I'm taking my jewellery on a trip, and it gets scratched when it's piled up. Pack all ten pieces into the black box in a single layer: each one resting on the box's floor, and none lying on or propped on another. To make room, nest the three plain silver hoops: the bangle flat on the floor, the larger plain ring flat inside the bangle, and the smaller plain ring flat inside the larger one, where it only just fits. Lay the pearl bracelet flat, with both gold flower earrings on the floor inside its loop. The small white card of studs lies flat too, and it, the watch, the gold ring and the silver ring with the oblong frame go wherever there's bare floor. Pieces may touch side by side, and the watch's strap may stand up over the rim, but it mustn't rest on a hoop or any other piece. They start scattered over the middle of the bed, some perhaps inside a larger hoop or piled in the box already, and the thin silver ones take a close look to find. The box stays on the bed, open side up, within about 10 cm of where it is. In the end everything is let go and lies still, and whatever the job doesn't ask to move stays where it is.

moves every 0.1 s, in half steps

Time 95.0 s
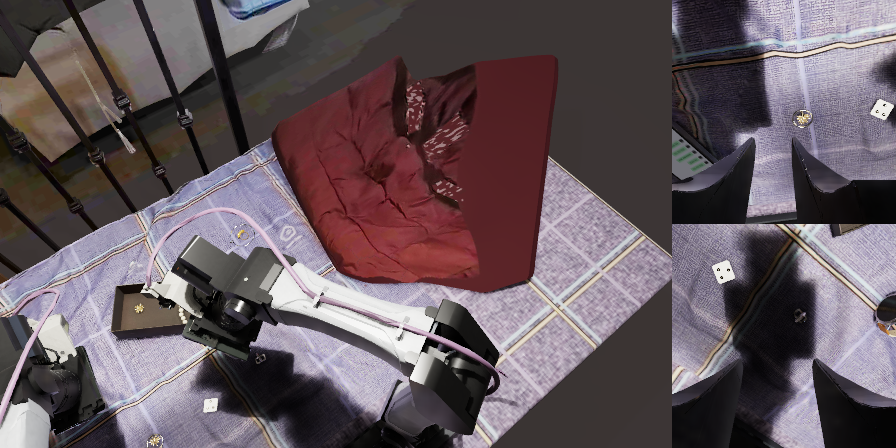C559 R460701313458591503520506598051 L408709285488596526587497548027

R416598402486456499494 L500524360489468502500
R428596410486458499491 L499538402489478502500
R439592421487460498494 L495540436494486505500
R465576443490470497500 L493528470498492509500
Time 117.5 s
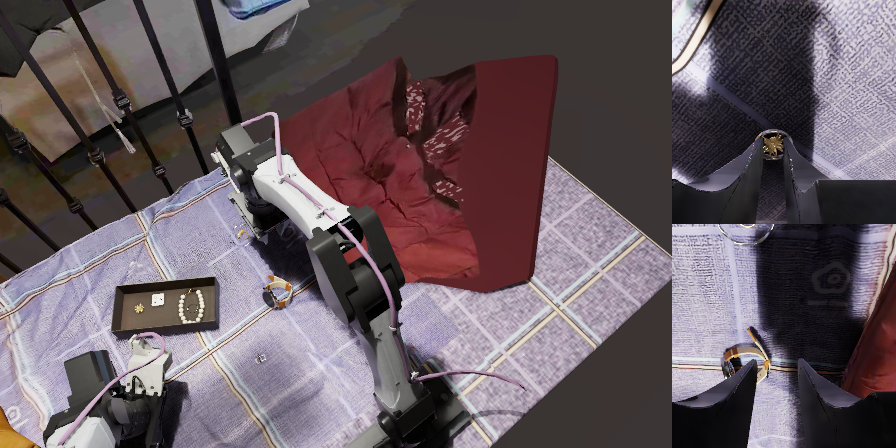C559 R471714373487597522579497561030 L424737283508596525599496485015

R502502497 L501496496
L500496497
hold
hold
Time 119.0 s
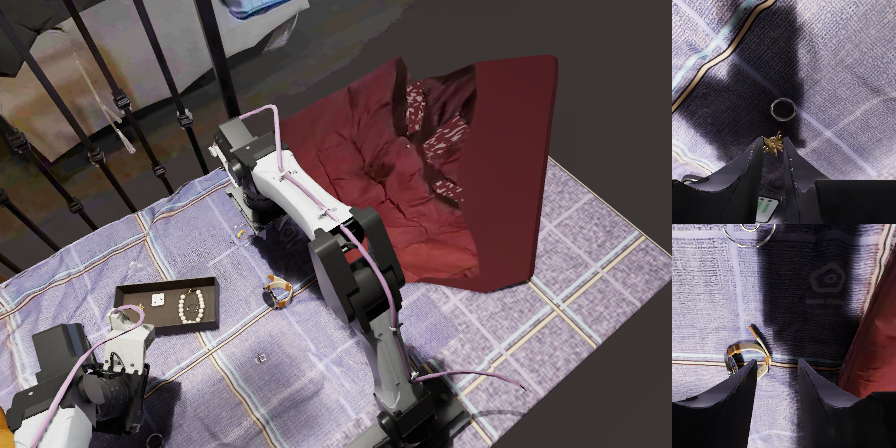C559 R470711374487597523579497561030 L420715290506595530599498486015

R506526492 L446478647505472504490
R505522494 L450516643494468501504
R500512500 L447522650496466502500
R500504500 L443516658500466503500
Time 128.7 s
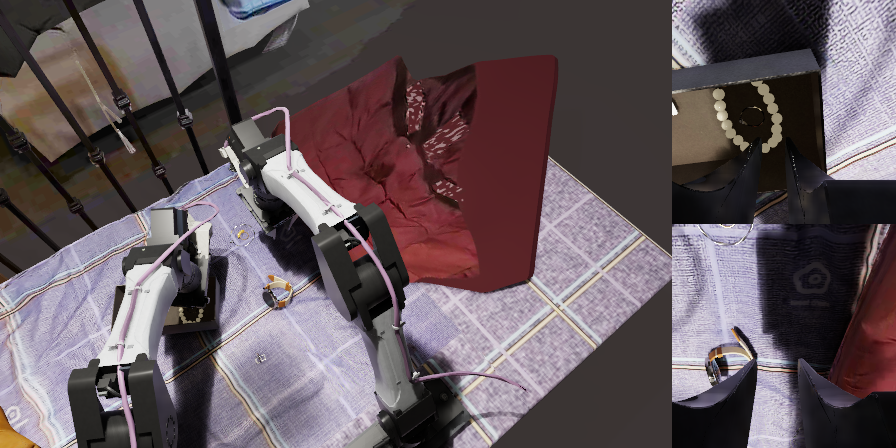C559 R474714376487597522579496561030 L434734343499596529600502494017

R500506497 L504558488487500498500
R501504498 L504544491490500497500
L505536494492502497500
L505532494492502497500
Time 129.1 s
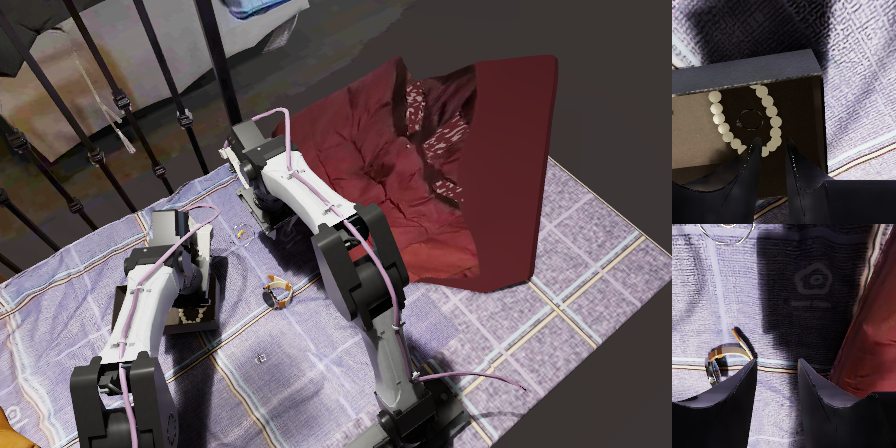C559 R474714376487597522579497562030 L434736343500596528600502494017

L505534494492502497500
L505534494492500497500
L505534494492500497500
L505534494492502497500
L505534494492502497500
L503534492492502497500
L505534494492502497500
L505534494492500497500
L505534494492500497500
L505534494492502497500
L505534494492502497500
L505534494492502497500
L503538492491502498500
L504544491490500497500
L504542491491500498500
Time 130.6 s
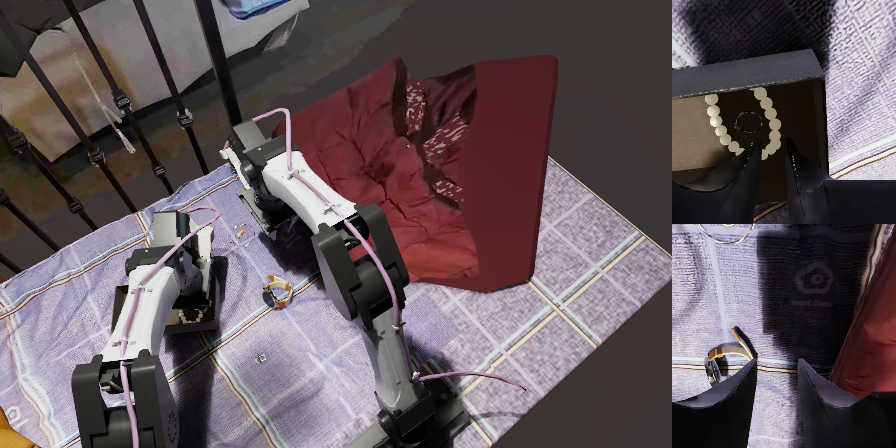C559 R474714376487597521579497562030 L434737342500596527600502495017

L505534494492500497500
L504522495496502499500
L502518497
L502518497
L502518497
L504518498
L504518498
L504518498
L504518498
L504518498
L504516498
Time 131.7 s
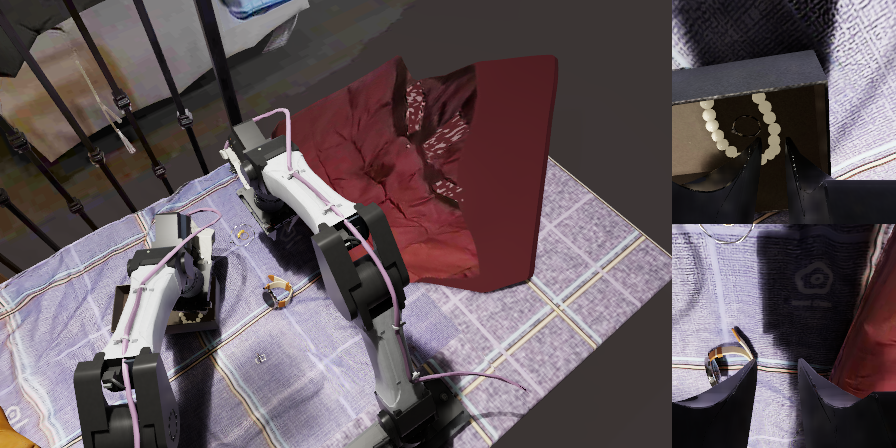C559 R474714376487597521579497562030 L434739342500597525600501494017

L503510500
hold
L503496502
L502496504
L503496502
L502496504
L502496504
L503496502
L502496504
L503496502
L503496502
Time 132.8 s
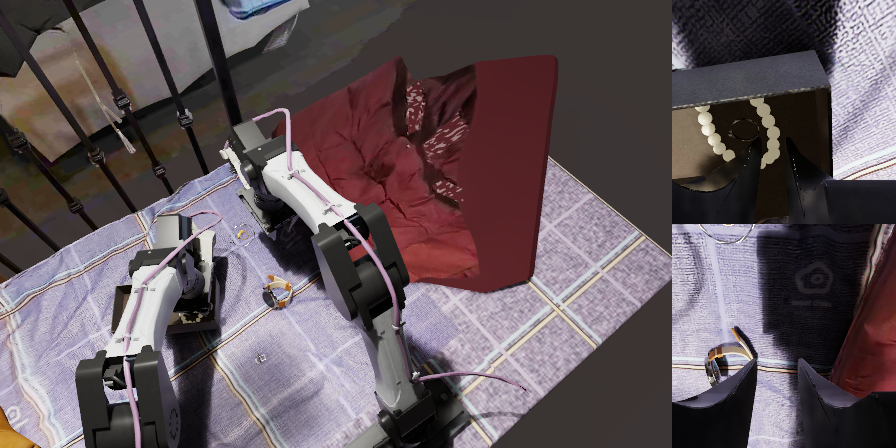C559 R474714376487597521579497562030 L434740341500597524600501494017

L502498504501500498483
L502498504501500498483
L503498502501500498493
L503498502501500498493
L503500502501500498493
hold
L500458520510502500493
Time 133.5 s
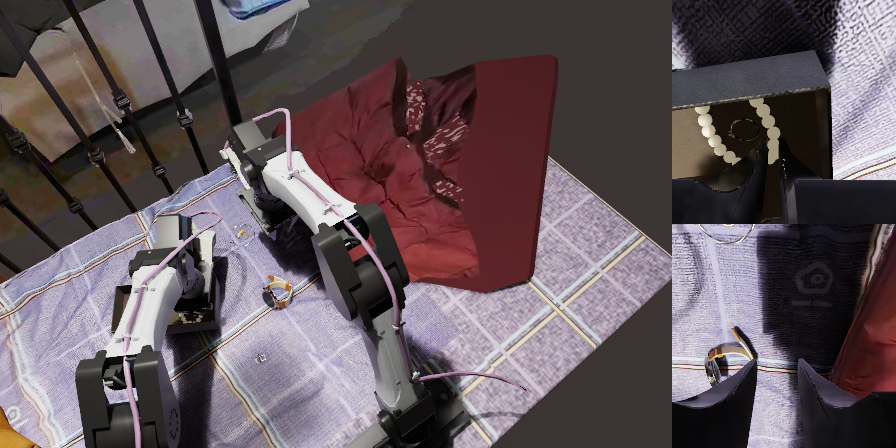C559 R474714376487597521579497562030 L434740341500597524600501494008

L498416536519502502493
L498380539520500500493
L498358536519500502493
L483362520514500501493
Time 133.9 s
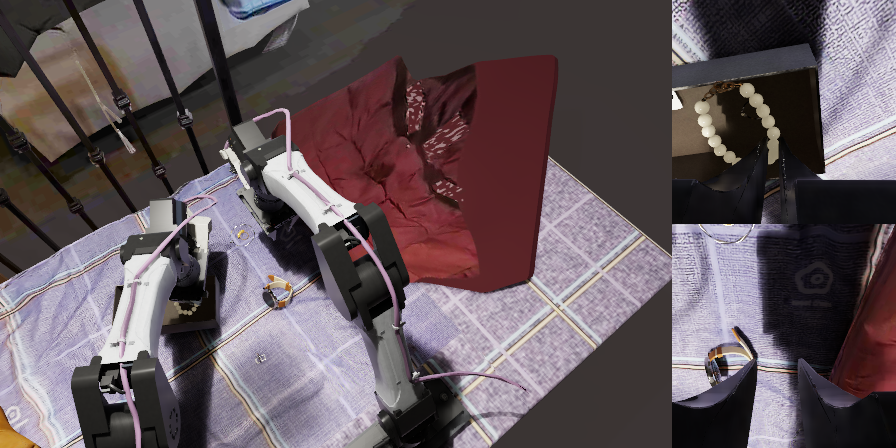C559 R474715376487597521579497562030 L434729344500597526600501494008

L467376510513500502493
L422406484512498504493
L379424468514498505493
L354466458511496506493
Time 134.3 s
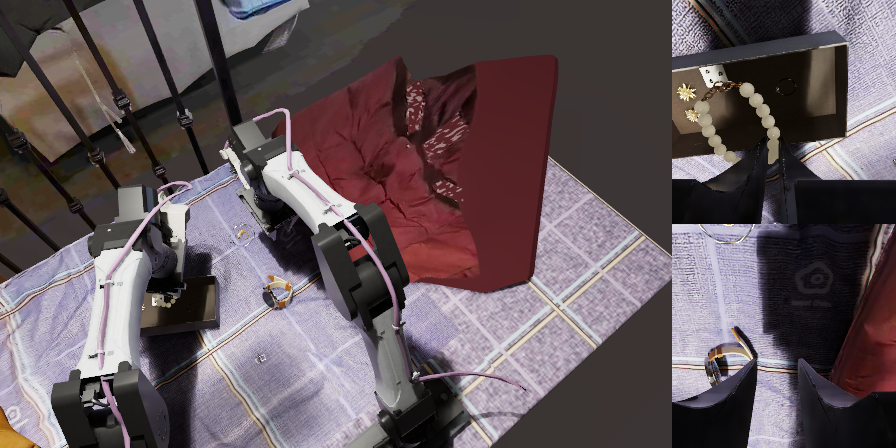C559 R474715376487597521579497562030 L423720342499596528600502497008

L362500454508498506493
L415522466505502504493
L458526476504506501493
L486510489506506499493
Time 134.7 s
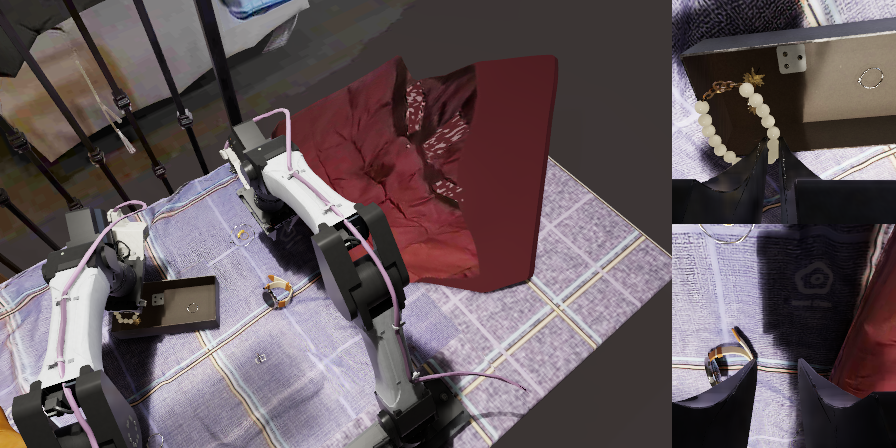C559 R474715376487597521579497562030 L408727337496596528600504499008

L498498493506506499493
L497484498507504500493
L497480498506504502493
L495476496506502502493
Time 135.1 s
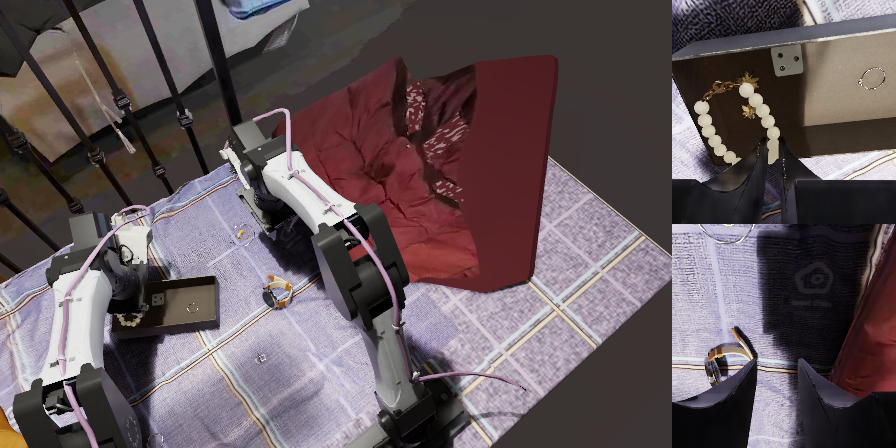C559 R474715376487597521579497562030 L408729337497596528600503498008

L495476496506502502493
L495476496506502502493
L497476498506502502493
L496474499506502502493
L496474499506502502493
L494474498507502500493
L494474498507502500493
L496474499506502502493
L496474499506502502493
L494474498506500502493
L492498504503502502493
L491522508499504504493
L492532507
L492542501494504501493
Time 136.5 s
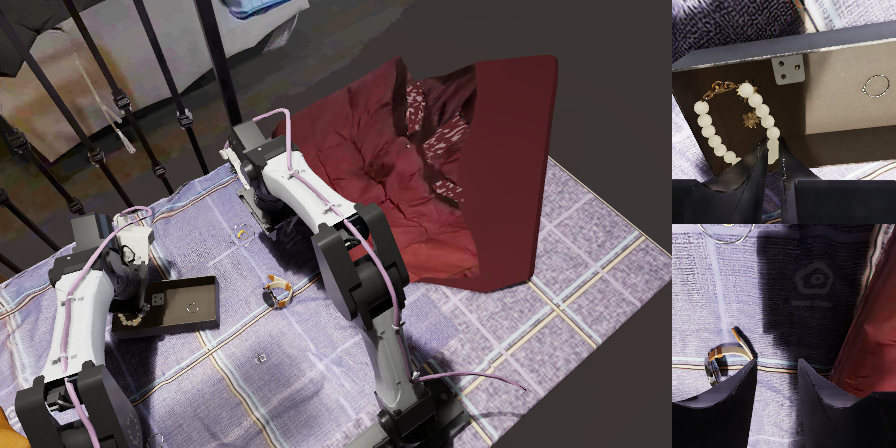C559 R474715376487597521579497562030 L408731338498596528600504496008

L493540492492502501493
L493540490490502500493
L492532494493502502493
L490528500
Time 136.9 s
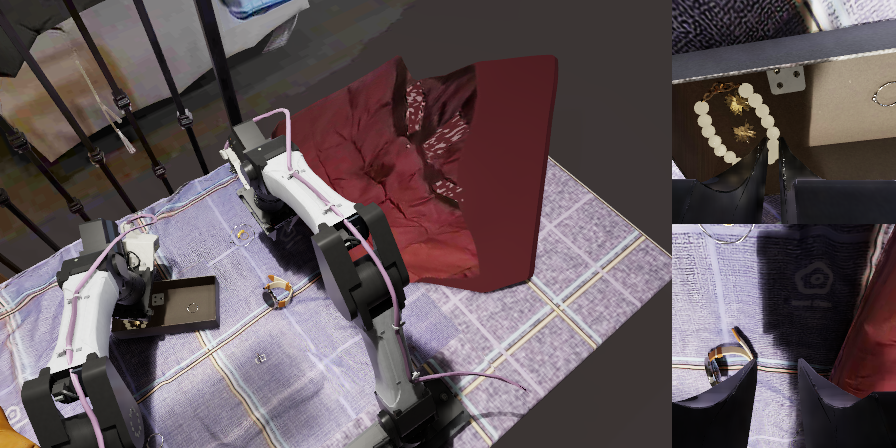C559 R474715376487597521579497562030 L409737337499597524600502496008

L490524500
L492522501498502503493
L493526492494502501493
L496534489492502501493
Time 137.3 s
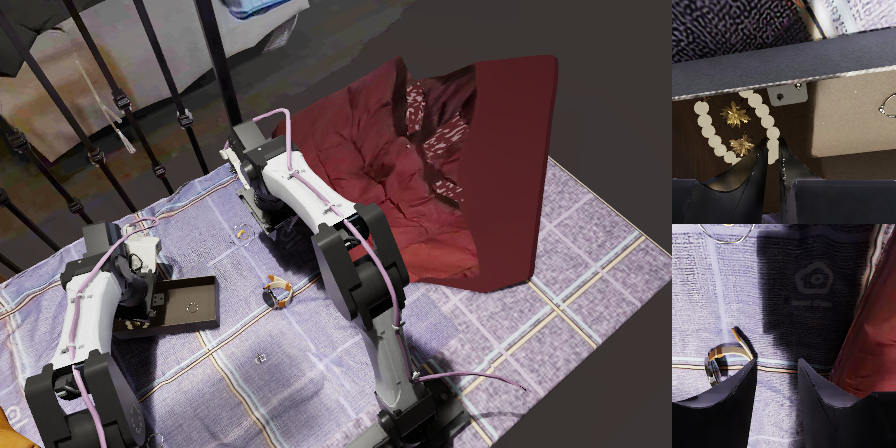C559 R474715376487597521579497562030 L408740337499597524600502495008

L494514495496500502493
L491500498500500503493
L491500498
L492500497
L492500497
L492502497
L492500497
L492500497
L492502497
L492502497
L492500497
L492502497
L492502497
L492500497
L492500497
L492500497498500503514
L492500497498500503507
L491498498
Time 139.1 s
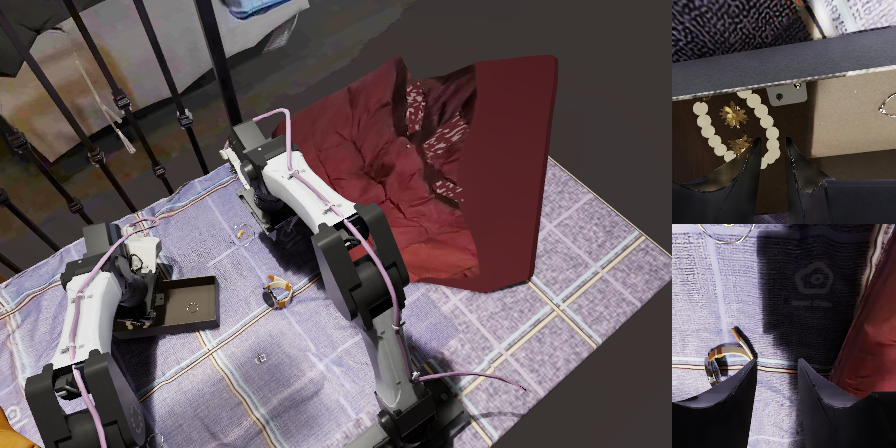C559 R474715376487597521579497562030 L408740337500597523600502495016

L491498498
L486454515510500507500
L480412533520500510500
L480376533524500511500
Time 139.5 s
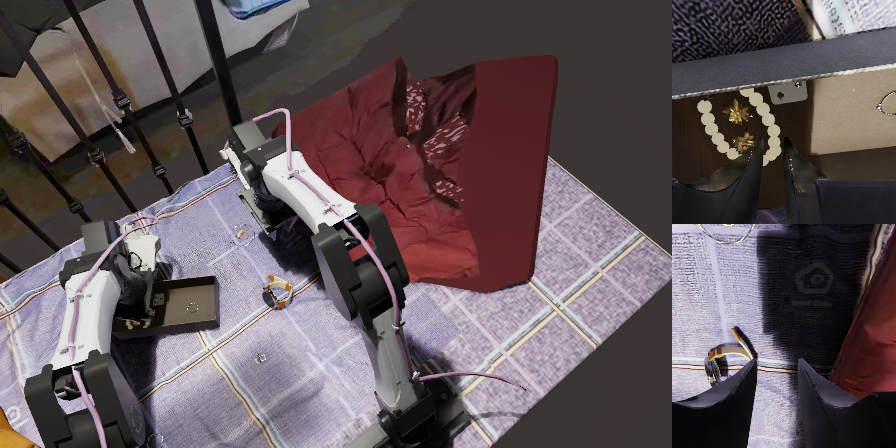C559 R474715376487597521579497562030 L408738338499597524600502495015

L484348528524500511500
L488340516520500510500
L489344514520500510500
R482500487500488497500 L500358477518488509500
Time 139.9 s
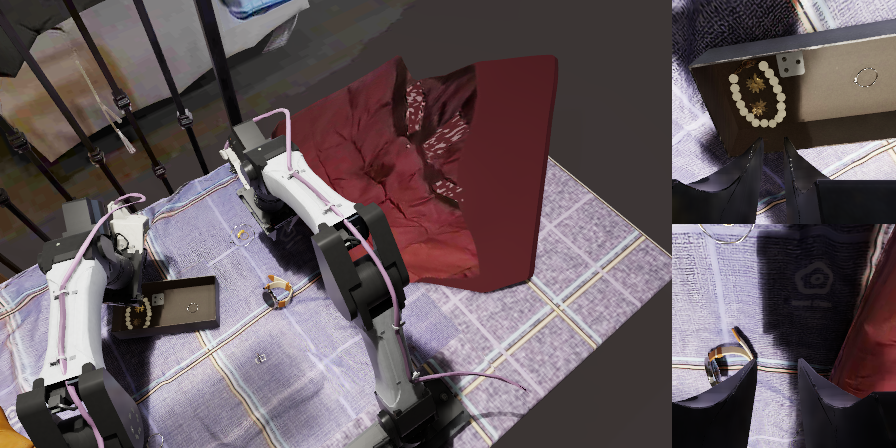C559 R474715376487597521578497562030 L408721339498596528600504496015

R465500473501478496500 L510368440515476506500
R433500449500454493500 L522398388510462503510
R399498424500432490500 L528432360507452500510
R378496410500414487500 L530464345502444497512
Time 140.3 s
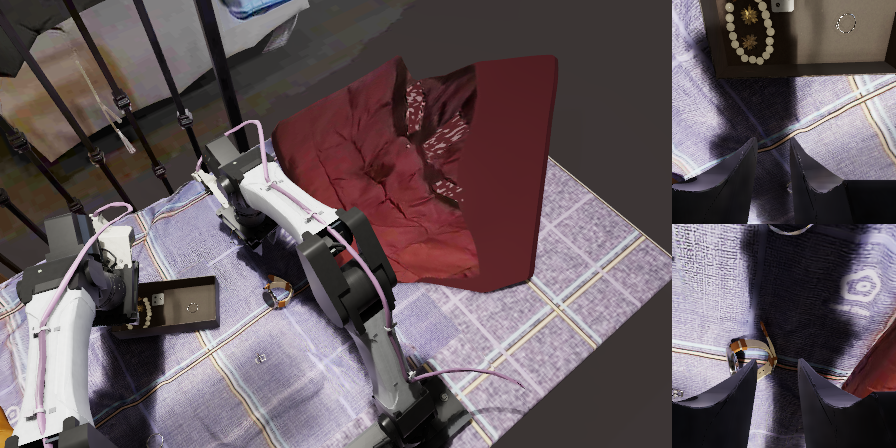C559 R464716366487598515562496578030 L414709323494595531599503511025

R363490412503406490500 L529482342499438494507
R362486414504404491500 L527486342501436496510
R361486412505406494500 L521486343502436497507
R371500425505410494500 L517506358500436497509
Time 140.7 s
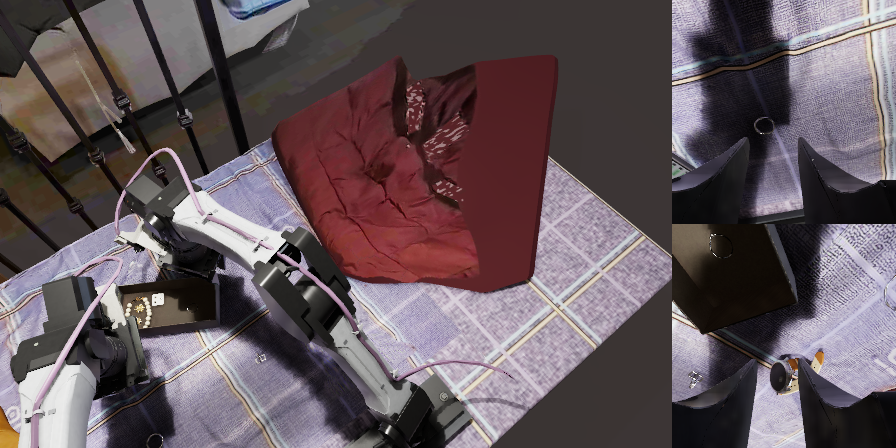C559 R442717351489599508516494598030 L421708296490596525592500538037

R381514438504412495500 L515528371497438498506
R415526466502440497500 L508544410496454499500
R440532487502466501500 L498544446499470502500
R467520497502484504500 L491530476502482504500
